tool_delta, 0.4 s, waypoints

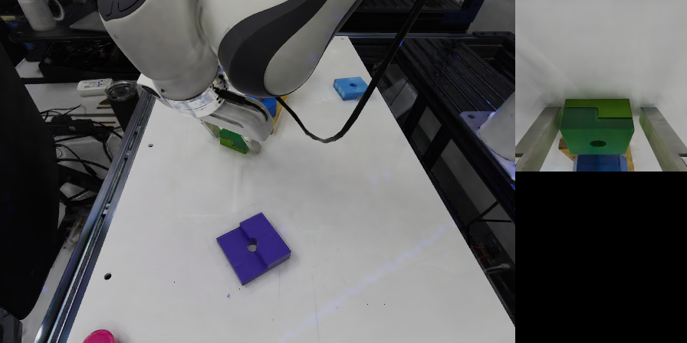R -37 381 443, 23 88 42, -88 0 48, 77. Camera 395, 2 73 68, 100 -2 0

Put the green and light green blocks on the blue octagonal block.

R498498499501501501446
